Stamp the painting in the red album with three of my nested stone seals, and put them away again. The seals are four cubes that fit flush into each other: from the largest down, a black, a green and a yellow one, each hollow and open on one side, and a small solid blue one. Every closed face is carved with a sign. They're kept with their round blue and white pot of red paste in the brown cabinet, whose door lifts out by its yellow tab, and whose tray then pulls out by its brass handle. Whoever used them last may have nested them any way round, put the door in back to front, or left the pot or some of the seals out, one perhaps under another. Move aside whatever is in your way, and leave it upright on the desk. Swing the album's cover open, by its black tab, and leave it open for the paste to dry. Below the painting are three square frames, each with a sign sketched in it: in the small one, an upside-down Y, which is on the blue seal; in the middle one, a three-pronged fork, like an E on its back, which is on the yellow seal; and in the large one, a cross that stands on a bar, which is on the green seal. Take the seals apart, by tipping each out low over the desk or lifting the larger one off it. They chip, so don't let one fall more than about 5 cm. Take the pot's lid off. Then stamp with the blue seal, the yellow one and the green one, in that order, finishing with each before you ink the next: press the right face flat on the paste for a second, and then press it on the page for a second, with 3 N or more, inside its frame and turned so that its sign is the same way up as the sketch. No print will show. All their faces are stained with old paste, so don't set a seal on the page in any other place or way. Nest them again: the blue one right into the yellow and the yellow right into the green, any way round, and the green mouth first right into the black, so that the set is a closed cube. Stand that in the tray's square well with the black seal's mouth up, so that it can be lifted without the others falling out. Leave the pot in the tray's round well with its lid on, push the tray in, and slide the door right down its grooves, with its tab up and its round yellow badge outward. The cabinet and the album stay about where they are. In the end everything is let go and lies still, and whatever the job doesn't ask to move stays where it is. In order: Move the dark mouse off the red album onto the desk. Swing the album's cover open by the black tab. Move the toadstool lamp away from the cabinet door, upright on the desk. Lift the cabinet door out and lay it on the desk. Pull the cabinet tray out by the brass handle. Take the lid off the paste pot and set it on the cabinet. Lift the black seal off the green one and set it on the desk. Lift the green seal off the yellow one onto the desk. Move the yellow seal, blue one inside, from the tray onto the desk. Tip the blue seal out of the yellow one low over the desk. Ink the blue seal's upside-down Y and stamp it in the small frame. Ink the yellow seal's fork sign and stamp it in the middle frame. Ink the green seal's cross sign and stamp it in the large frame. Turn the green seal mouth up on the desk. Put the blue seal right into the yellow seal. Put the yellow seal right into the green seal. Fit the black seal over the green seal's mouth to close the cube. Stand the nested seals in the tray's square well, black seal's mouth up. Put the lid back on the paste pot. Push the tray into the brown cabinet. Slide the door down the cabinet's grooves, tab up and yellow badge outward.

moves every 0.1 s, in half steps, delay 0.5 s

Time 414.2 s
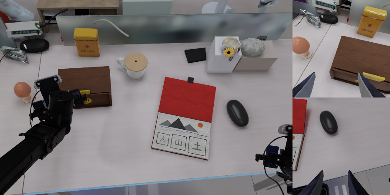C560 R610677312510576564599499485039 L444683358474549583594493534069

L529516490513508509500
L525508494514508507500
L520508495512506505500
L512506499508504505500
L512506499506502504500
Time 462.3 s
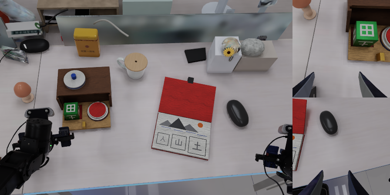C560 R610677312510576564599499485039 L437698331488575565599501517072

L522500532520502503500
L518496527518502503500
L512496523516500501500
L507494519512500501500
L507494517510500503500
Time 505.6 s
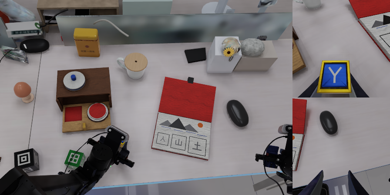C560 R610677312510576564599499485040 L495714332541551576588501452038

L498506498498500500520
L496512496
L496512494
L496512496
L496508496
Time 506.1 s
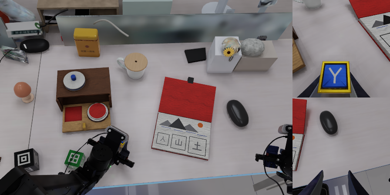C560 R610677312510576564599499485040 L495714332541550576588501452048

L498504498
hold
hold
hold
L504488504504500498500
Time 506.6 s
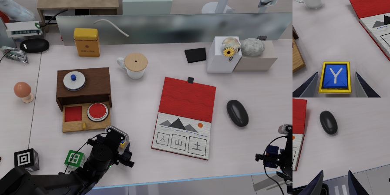C560 R610677312510576564599499485040 L495715332541551576588501453060

L506480506508500495500
L506478506517502489500
L504480502525502486500
L500492498523502488500
L498498496521502489500
L498498496515502493500
L498498496508500497500
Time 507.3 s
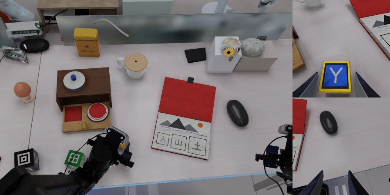C560 R610677312510576564599499485040 L495713332542547577588500452060

L502494500506500498460
L502496500504500498460
L502498500502500500460
L500498500502500500463
L500498500502500500463
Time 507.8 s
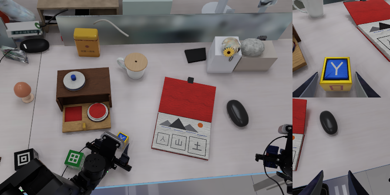C560 R610677312510576564599499485040 L494714331545536582587500451060

L500496500502500500463
L500494500
L500494498
L500478498
L500464500
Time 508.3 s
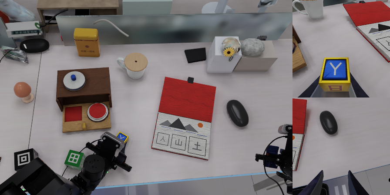C560 R610677312510576564599499485040 L494714331546535582587500451038

L502458504
L502464504
L502478504
L502484504
L502488504
L502486504
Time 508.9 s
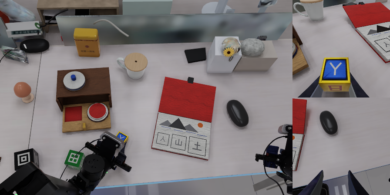C560 R610677312510576564599499485040 L494710330546535582587501451038

L502486504
L502486504
L502490504
L502492504
L502494502
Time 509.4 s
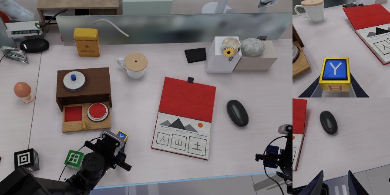C560 R610677312510576564599499485040 L494709330545536581587501451038

L500494502
hold
hold
hold
hold
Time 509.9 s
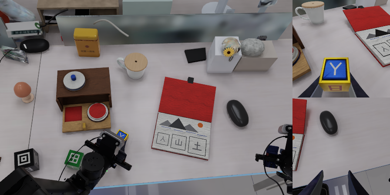C560 R610677312510576564599499485040 L494708331546535582587501451038

L500508496498504504490
L501514492497508510490
L499514488496516522490
L499512484494524530490
L501506484493528536490
L499506486491528537490
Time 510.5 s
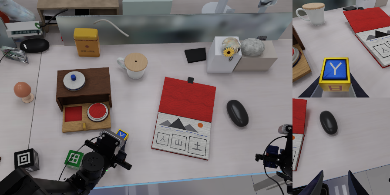C560 R610677312510576564599499485040 L494708331546535582587501451038

L499506486491528539490
L497508484491530539490
L497508484491530537490
L497506484489530537490
L497504484489528537490
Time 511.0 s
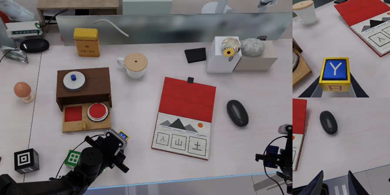C560 R610677312510576564599499485040 L494707329550546574577517438038

L497506484491528537490
L497510482491530537490
L497510482489530537490
L497512482489530537490
L495516480489530539490
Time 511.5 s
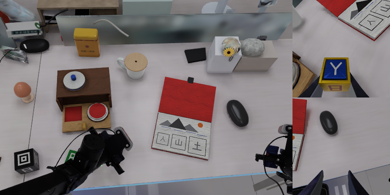C560 R610677312510576564599499485040 L494706328549563561555532423038

L493516479487528539490
L493514481489528539490
L491514483489528539490
L491514481489528539490
L489514479489528539490
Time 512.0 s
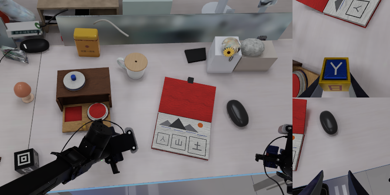C560 R610677312510576564599499485040 L494705326542577548527541413038

L489512479489528539490
L489512481487528541490
L489512481487526541490
L489516481489526541490
L487520479489526541490
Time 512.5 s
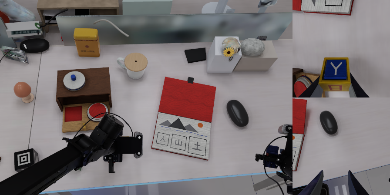C560 R610677312510576564599499485040 L494705325528588538496540409038

L487520481487528541490
L485520481487528541490
L485518481489526541490
L483518481489526541490
L483518481489526541490
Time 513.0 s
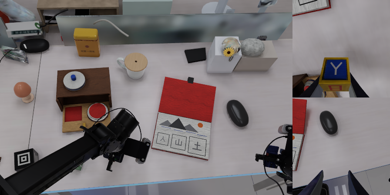C560 R610677312510576564599499485040 L494705325512594531470533410038

L481516483489526541490
L483512485493522544490
L485510487499518544490
L485506485509510543490
L485502485517504541490
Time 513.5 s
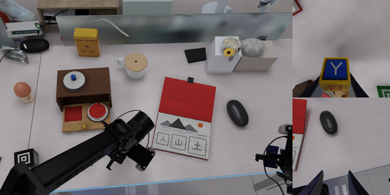C560 R610677312510576564599499485040 L495708324490596526443516420038

L487498483523498540490
L489500485525496540490
L485500487516496529490
L483500489512496527490
L485498491514496527490
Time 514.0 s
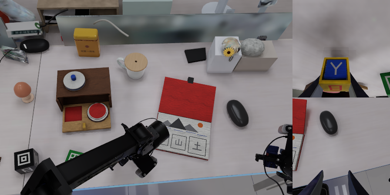C560 R610677312510576564599499485040 L495710323471590532431504428038

L485502491514498527490
L485502487509500521490
L482498493505498516490
L482498495503498514490
L482500495499500514490
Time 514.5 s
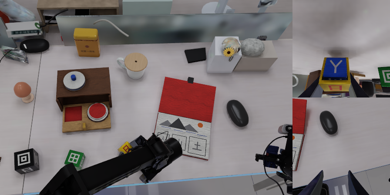C560 R610677312510576564599499485040 L497710322456577546431504428038

L482498493499500514490
L482496493497500512490
L482496493497500512490
L482496493497500512490
L486498495499500510490
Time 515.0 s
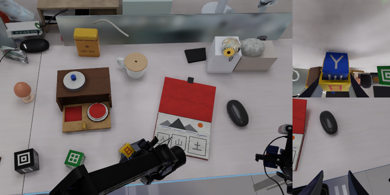C560 R610677312510576564599499485040 L498711321451572550431504427038

L492500497
hold
L494498504
L491498507
L487494515
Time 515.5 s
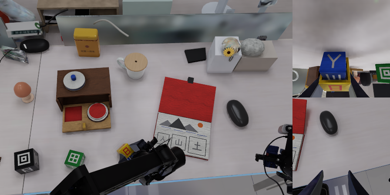C560 R610677312510576564599499485040 L496711320448570550431501427038

L483492519
L480486521500500498490
L481484519498502496490
L489486513
L489484511495502492490
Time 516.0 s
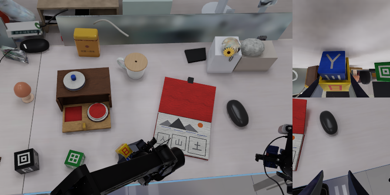C560 R610677312510576564599499485040 L495711321447569549431499427038

L487482513489500487490
L489480511489500487490
L491484509491502489490
L502492502494502494490
L504498500496502494490
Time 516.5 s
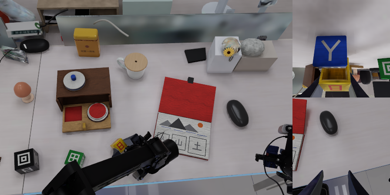C560 R610677312510576564599499485040 L491709324448570549431499427038

hold
hold
hold
hold
hold
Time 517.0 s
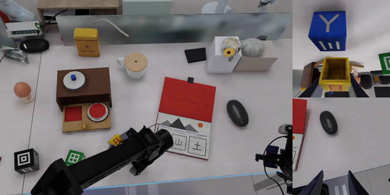C560 R610677312510576564599499485040 L489706327452575545432499427038

hold
hold
hold
L500488500502498498490
L500478502
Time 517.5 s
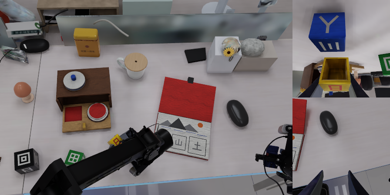C560 R610677312510576564599499485040 L489706326453576544431500427038

L503474508509490489490
L507476515513484481490
L509482519518478473490
L509488521520476471490
L509492521520474469490
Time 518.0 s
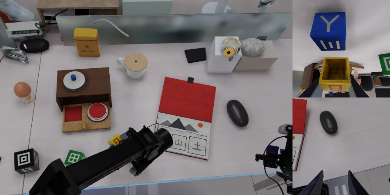C560 R610677312510576564599499485040 L489705326453577544431500427038

L509494519520474469490
L509494519520474467490
L507492521520474467490
L508492523520474467490
L508492523522474468490
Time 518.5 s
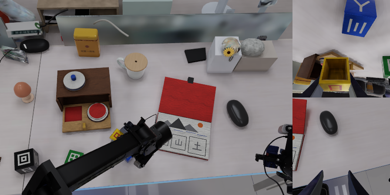C560 R610677312510576564599499485040 L490701330460578547444520419038

L509492521522474468490
L509490521522474468490
L510492523522474468490
L510492523522474468490
L510494523523474466490
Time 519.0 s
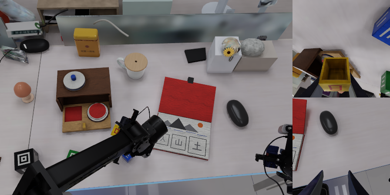C560 R610677312510576564599499485040 L491700334468579552465541416038

L508494525523474466490
L510494525523474466490
L510494525523474466490
L510492525525474466490
L508490525525472466490
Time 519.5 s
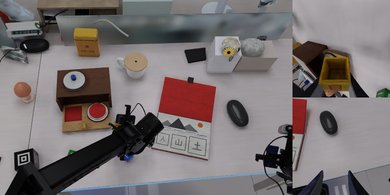C560 R610677312510576564599499485040 L492699338475577559494560420038

L506490525525472466490
L504490524525472466490
L504492524526472468490
L504492524526472468490
L504492524527472466490
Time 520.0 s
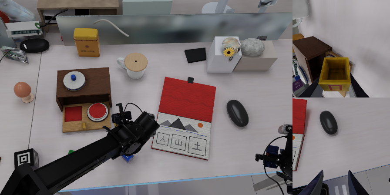C560 R610677312510576564599499485040 L493699342480573565520568430038

L504492524525472466490
L505490518518480477490
L503490512513490487490
L504496506506496494490
L504496506504496496490
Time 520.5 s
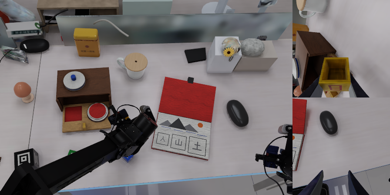C560 R610677312510576564599499485040 L493699346483566573550570449038

L504492506504496496490
L504494506504498496490
L502496504
L502498504
hold
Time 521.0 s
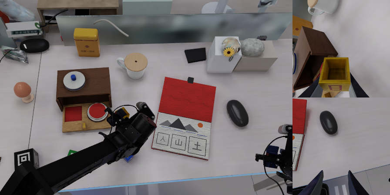C560 R610677312510576564599499485040 L493699347483563576560568457038

L501496510509490491490
L505494518516482479490
L504496522520476471490
L505496520520476469490
L503504518520476469490
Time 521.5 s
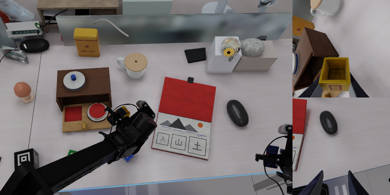C560 R610677312510576564599499485040 L494698348483562577561568459038

L503510516518476469490
L503516518518476469490
L503516518520476469490
L501518518520476469490
L501518516520476469490
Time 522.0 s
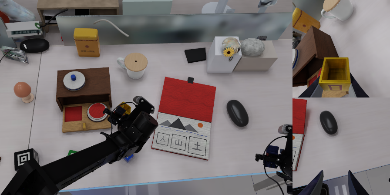C560 R610677312510576564599499485040 L494697352482555582577560477038

L501516516520476469490
L501516516520476469490
L503516518520476469490
L505514518520476467490
L505514518520476467490
